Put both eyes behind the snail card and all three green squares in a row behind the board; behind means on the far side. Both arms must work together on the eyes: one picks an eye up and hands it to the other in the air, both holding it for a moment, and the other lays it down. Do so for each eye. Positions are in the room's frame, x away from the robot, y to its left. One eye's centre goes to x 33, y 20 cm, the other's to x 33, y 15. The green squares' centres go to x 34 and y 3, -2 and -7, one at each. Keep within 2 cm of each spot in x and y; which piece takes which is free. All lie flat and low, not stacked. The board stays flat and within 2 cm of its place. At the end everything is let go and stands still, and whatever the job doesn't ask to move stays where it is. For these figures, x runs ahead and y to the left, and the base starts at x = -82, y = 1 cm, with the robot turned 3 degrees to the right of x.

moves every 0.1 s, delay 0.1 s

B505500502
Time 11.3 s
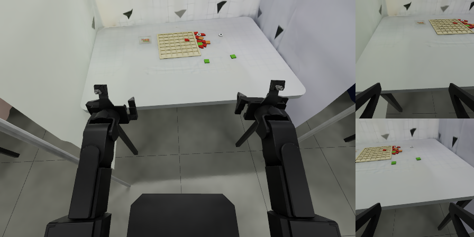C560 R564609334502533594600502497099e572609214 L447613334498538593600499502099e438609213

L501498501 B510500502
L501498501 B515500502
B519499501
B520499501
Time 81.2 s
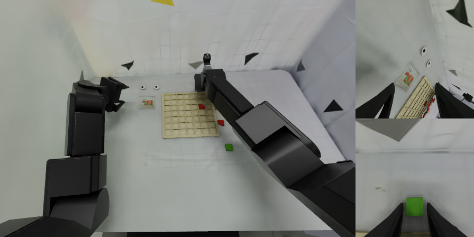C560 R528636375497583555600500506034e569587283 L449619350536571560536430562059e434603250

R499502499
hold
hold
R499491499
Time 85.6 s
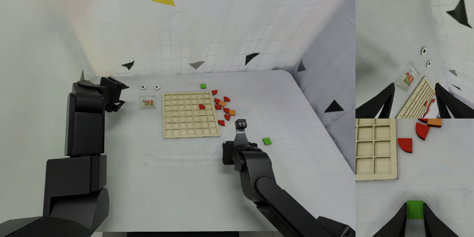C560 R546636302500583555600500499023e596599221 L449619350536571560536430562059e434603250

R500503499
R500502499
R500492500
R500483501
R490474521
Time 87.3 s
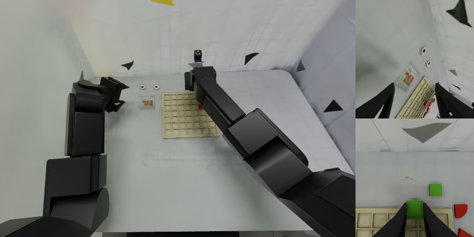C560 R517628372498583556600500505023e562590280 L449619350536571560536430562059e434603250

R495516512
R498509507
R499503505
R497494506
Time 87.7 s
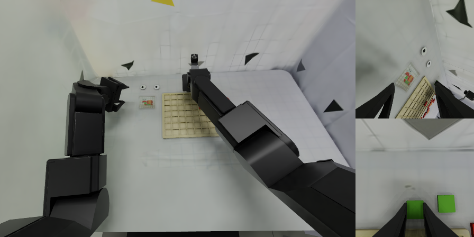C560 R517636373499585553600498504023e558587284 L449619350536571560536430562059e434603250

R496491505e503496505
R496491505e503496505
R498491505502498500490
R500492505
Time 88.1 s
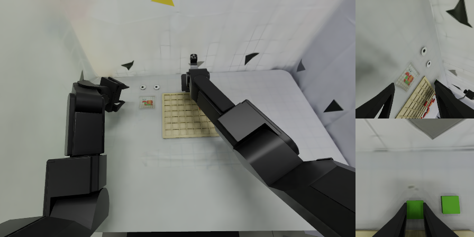C560 R515636373498585553600500504023e558587284 L449619350536571560536430562059e434603250

R501491506
R501492505
R501495503
R499497501
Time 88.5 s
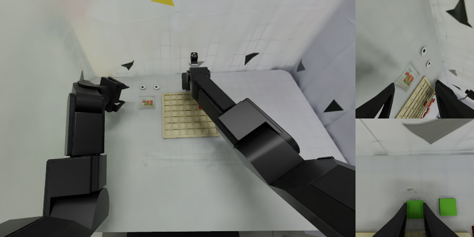C560 R516635375498584554600500504023e558586285 L449619350536571560536430562059e434603250

R498497500
R498498500
hold
hold
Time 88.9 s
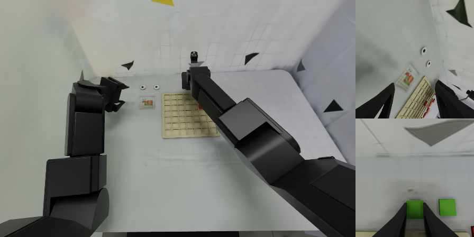C560 R515634375497584554600500505023e558586285 L449619350536571560536430562059e434603250

hold
R500505500
R500509499
R501511498
R501512497
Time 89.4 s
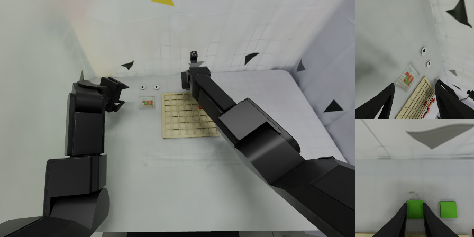C560 R515634376496583556600501505023e558586285 L449619350536571560536430562059e434603250

R500509497
R499507497
R499505498499500500514
R499505498499500500514
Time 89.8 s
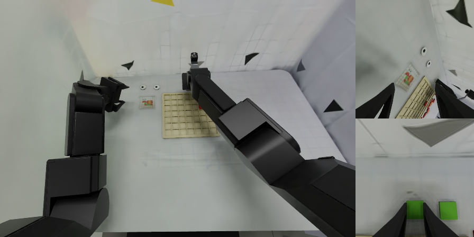C560 R515635376497583556600500506025e558586285 L449619350536571560536430562059e434603250

R499505498499500500511
R499506497
R500505497
R499504498
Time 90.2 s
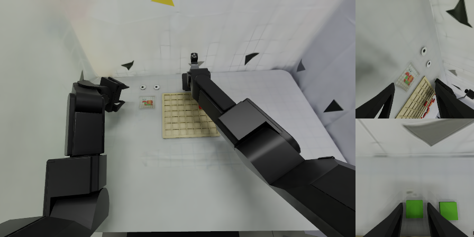C560 R516636375497583556600500506035e558586285 L449619350536571560536430562059e434603250

R499503498
R499492498
R500482497
R515476484
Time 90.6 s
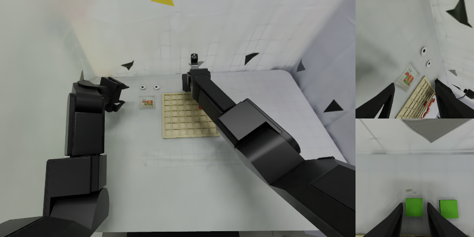C560 R515635374497585553600500505035e560587284 L449619350536571560536430562059e434603250

R531473473503499499500e544513477
R549481460504499499500e559517463
R552484454504497500500
R549484450503496501500
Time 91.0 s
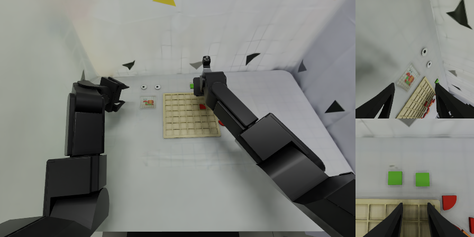C560 R531630358498585553600499506035e577592271 L449619350536571560536430562059e434603250

R548484450503497501500
R550483453504497501523
R550486451504497501523
R553488451503497500513
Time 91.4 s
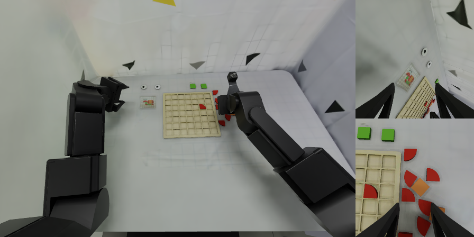C560 R551629337495585553600500510056e598593250 L449619350536571560536430562059e434603250

R552490450502497500500
R553491452503498499500e544477440
R551495451503497499500e541471439
R541501460502498500500
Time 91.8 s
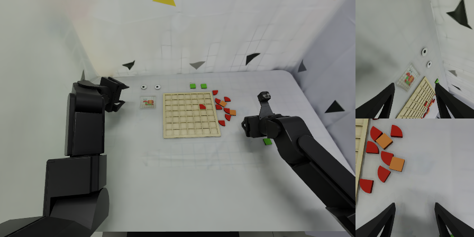C560 R571630316491584553599502514057e615585229 L449619350536571560536430562059e434603250

R535503470501498498500
R520503486
R511505492
R504506498
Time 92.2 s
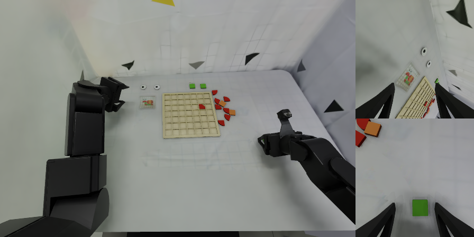C560 R579633308491584553599500516057e623578217 L449619350536571560536430562059e434603250

R505507500
R504504501
R503501501
R501499501
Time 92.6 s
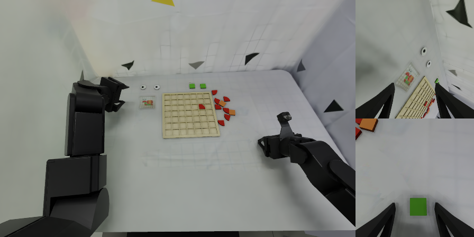C560 R580635307491584554599500516057e623578216 L449619350536571560536430562059e434603250

R501499501
hold
R501499501
R501499501
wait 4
R502502502
R504505502
R504505502500501500489
R503504501500501500489
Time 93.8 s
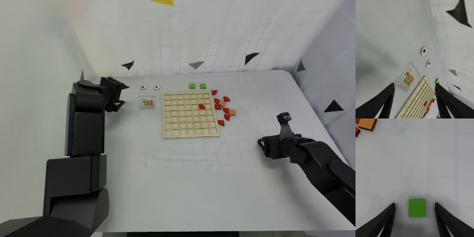C560 R581636307491584554599500516053e623578216 L449619350536571560536430562059e434603250

R502503501500500500494
R502503500
R503503500499501499467
R503503500499501499467
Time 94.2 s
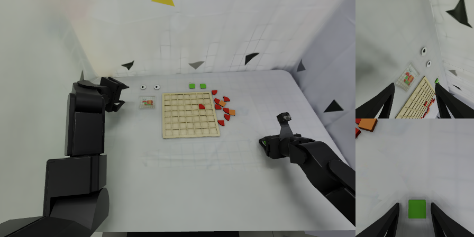C560 R581636308491583555599500517040e623578216 L449619350536571560536430562059e434603250

R503503500499501500480
R502503500499501500491
R502503500499501499491
R502503500499501499490
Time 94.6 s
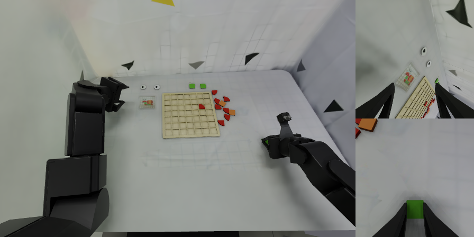C560 R581636308491583555599500517023e623578216 L449619350536571560536430562059e434603250

R502503500
R502503500
R502494500
R501484500
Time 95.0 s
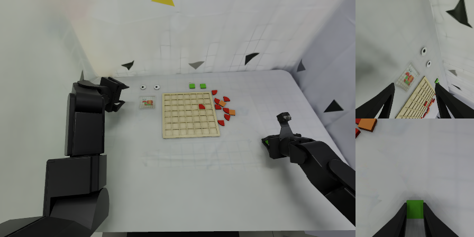C560 R581636308491584554599500516023e622578217 L449619350536571560536430562059e434603250

R483477513
R465470528503498501490
R443469546506497503490
R431477548505497504490
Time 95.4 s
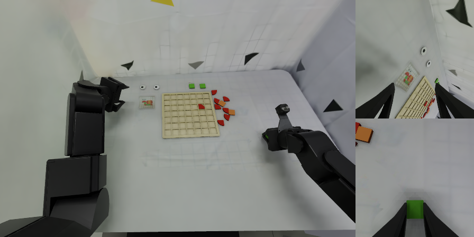C560 R576630316496585552599497512023e617583227 L449619350536571560536430562059e434603250

R429486547503499504490
R437492546
R438495545500500502490
R440496546500501501490
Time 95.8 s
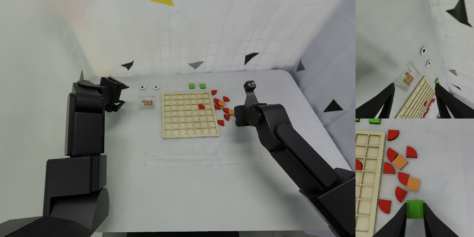C560 R551626335494584554599499511023e599593247 L449619350536571560536430562059e434603250

R439496547
R440498545501500500490e442503547
R442500545501501500490e440498544
R440503544499502501490
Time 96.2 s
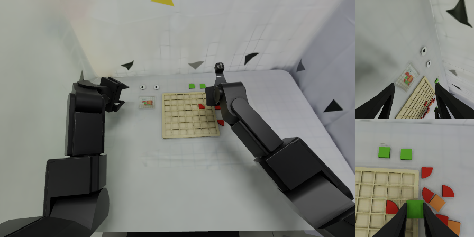C560 R529626354495583555600500509023e577594267 L449619350536571560536430562059e434603250

R443504545
R445505545500501500490
R457510534
R467515523
